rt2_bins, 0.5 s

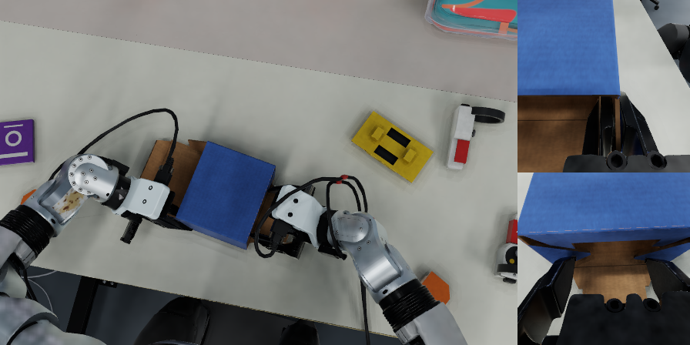R 268 9 29, 6 80 -60, 99 -10 -3, 68. L 218 118 31, -7 -83 -55, -100 8 1, 3. Camera 115 -26 899, 24 7 -97, 28 -96 0

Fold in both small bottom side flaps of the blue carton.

0 126 98 133 128 128 128 42 128 129 128 129 127 128 253
